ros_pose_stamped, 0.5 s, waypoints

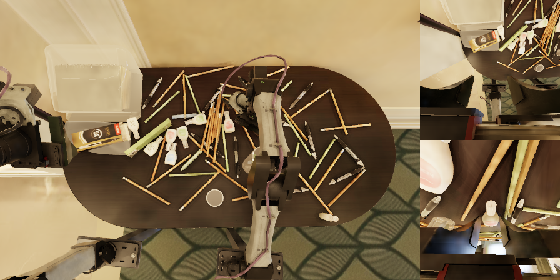R 453 -251 13, -5 -7 -100, 87 -49 -1, 46. L 276 275 303, 47 -1 -88, 1 -100 2, 87. Camera 195 -85 822, 24 2 -97, 8 -100 0
right_pose: {position: {x: 0.4532, y: -0.2509, z: 0.0133}, orientation: {x: 0.862, y: 0.506, z: -0.038, w: 0.015}}
right_gripper: {position: 0.0458}
left_pose: {position: {x: 0.2758, y: 0.2755, z: 0.3029}, orientation: {x: 0.970, y: 0.008, z: 0.241, w: 0.008}}
left_gripper: {position: 0.0870}

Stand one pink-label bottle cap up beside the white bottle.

right_pose: {position: {x: 0.4525, y: -0.2516, z: 0.0225}, orientation: {x: 0.862, y: 0.505, z: -0.031, w: 0.019}}
right_gripper: {position: 0.0000}
left_pose: {position: {x: 0.2757, y: 0.2754, z: 0.3029}, orientation: {x: 0.970, y: 0.008, z: 0.241, w: 0.008}}
